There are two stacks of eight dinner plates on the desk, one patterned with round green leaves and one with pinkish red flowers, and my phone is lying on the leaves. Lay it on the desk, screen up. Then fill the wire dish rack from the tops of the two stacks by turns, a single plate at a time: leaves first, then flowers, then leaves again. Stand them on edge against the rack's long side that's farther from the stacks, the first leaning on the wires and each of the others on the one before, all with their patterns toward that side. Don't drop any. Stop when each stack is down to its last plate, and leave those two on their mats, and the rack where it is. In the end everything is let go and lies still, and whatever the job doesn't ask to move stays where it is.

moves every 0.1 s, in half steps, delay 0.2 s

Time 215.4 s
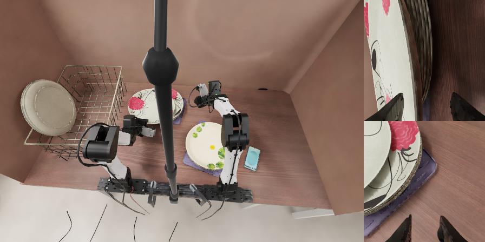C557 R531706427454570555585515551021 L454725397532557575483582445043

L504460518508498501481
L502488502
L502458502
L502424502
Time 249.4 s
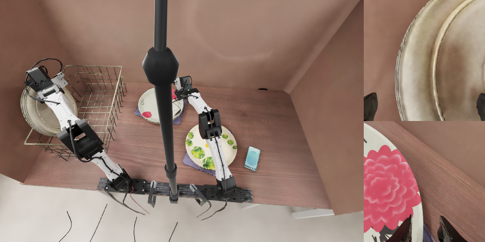C557 R504719458473567569584480551021 L337655396425548545540588474090

R503550488494500497500 L635470500502546502500
R503542488494500497500 L634490514498556500500
R503536488492500497500 L637504522494564499500
R495532484494500499500 L640512521492566497500
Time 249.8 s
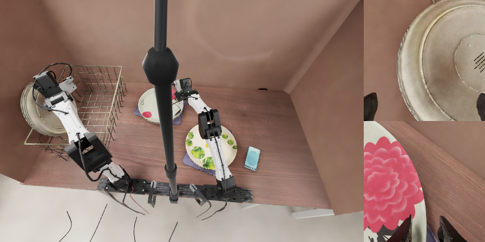C557 R504723457473567569584481551021 L354650390430546554536589472090

R486534479494500499500 L644506521494568497500
R477534472492500499500 L646502521494570499500
R473526470492500501500 L646502519496570498500
R471522470487500511500 L646504517496570498500
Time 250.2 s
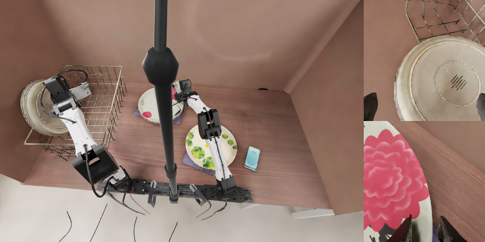C557 R503726457474568569583480551021 L373651390448549570529587461090

R467522463480500520500 L648508515496568498500
R458522460473498533500 L652514512496568498500
R452520456466494543500 L653520508496568498500
R448520453464492545500 L657534502494568499493
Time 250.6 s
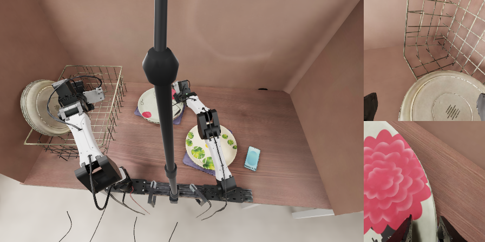C557 R502726456474567569586483549021 L393652391472551581517586452090

R448516456468492543500 L661544500496568496493
R448514458477494532500 L660568494496564496487
R450514460482494522500 L658584490496560496491
R450516460487494513500 L645602485498550498484
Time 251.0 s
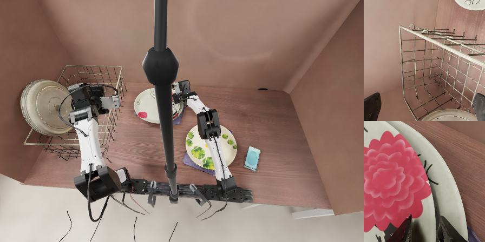C557 R497727452461569561587504550021 L416658391499553585503585447081

R444514457489494509500 L631612482498542498488
R442514453489494507500 L618626477496534498481
R445512451488494505500 L606632478494526499487
R460512457490494503500 L585636480492518499487
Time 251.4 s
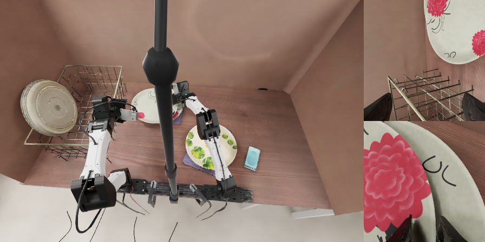C557 R493727451458568560586510549021 L438675390520553582489585448060

R475512462490496501500 L563634486492512499492
R496502474490496501522 L534626495492506499495
R509494483490496499522 L516626499488504499500
R509472489494498501512 L506610499488504499500
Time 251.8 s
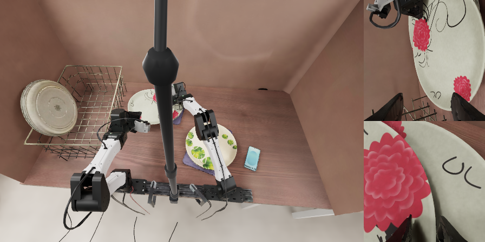C557 R488728448456568559586512550027 L451695388529551581484586452043

R508448497 L504592498490504501500
R527430490 L504570498492504501500
R547412482 L502558496492504501500
R572398469504498504500 L502538496492504501500
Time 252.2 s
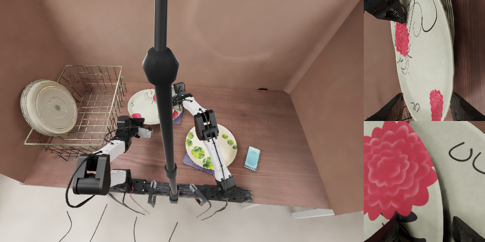C557 R488729445456572554585514550044 L452711389530552580484585450043

R590384470509498505500 L503526494492506501500
R605394464510498505491 L506514495496506500500
R612412456509498505491 L508514495496506500500
R615434443504496504489 L510514495496506500500
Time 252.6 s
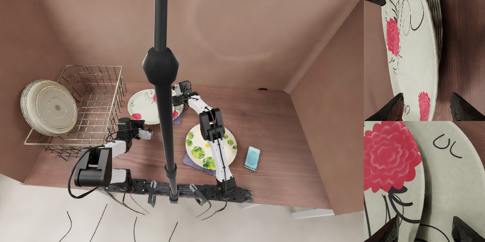C557 R499721441457572554586515550042 L451715389529554579485584449043

R615442441504494504493 L510514495496506500500
R613442440506494503489 L508510495496506500500
R611438440508492503492 L508504497498506500500
R570446456508492503500 L506502497
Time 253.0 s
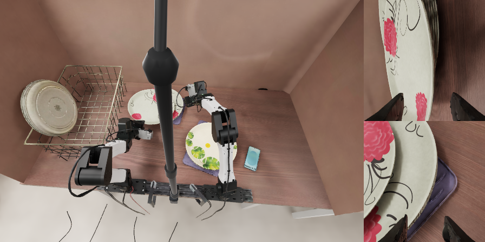C557 R518715433457572554586516548027 L451716389529555578484584447043

R532454473508492503500 L504502500
R504470480504492502500
R496478480502492502500
R498478482502494502500
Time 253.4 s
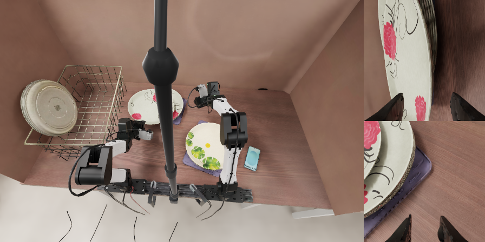C557 R531710429457571556586515548021 L452717389531555578483584448043

R499476488
R499480492
R500490496
hold
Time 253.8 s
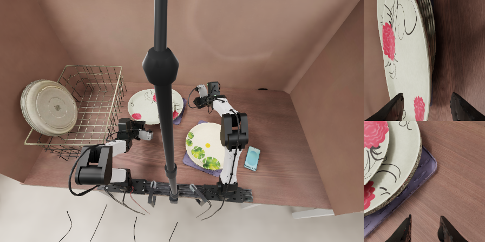C557 R530708427454570555585515551021 L452717388531555577483583447043

R502506498 L500496502
R502506500 L500496502
R500504500 L498496502
L498496504
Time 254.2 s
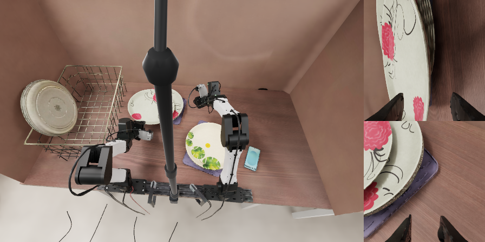C557 R530707427454570555584515552021 L452717388531556577483583447043

L500496504
L500496502
L500496502
L498496504
L498496502
L498502520
L496506541504500502500
L503516552
L509522551
L514528549
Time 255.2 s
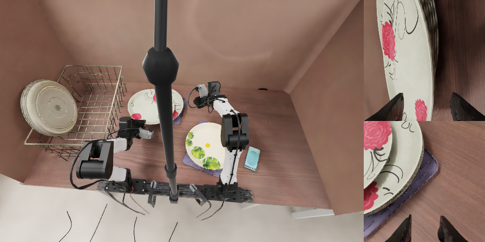C557 R530707427454570555584515552021 L452718392531555578483584448043

L516528549
L511518531
L503510516
L498490504500496500460
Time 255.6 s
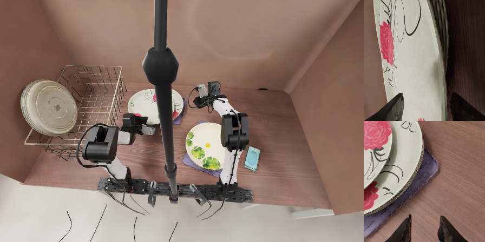C557 R530707427454570555584515552021 L454723400532554577482584448043

L498478500500496500460
L498478500500496500482
L498488498
L498456500
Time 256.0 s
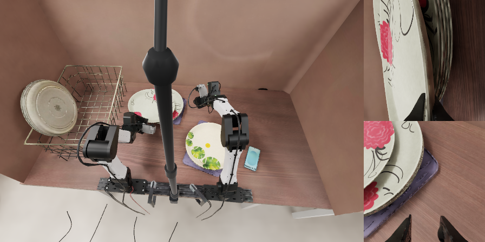C557 R530707427454570555584515552021 L454722401532555577482583448004

L498420502
L498392502506496499497
L501374512512498499497
L504390522518498500497
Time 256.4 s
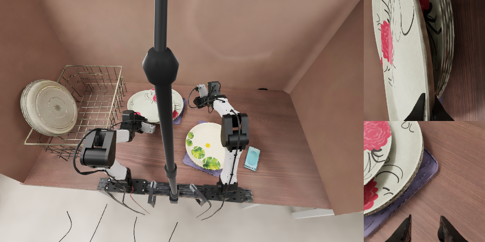C557 R530707427454570555584515552021 L454718399531560574482580442004

L505406530524498500497
L504434524520498498497
L503452516516498499497
L503454516514498499497
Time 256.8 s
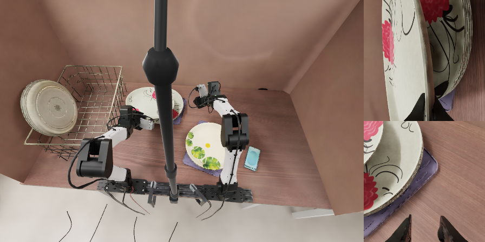C557 R530707427454570555584515551021 L454709399531560574482580442004

L503454516514498499497
L503456514514500499497
L501466512512500499497
L501480508506500499497
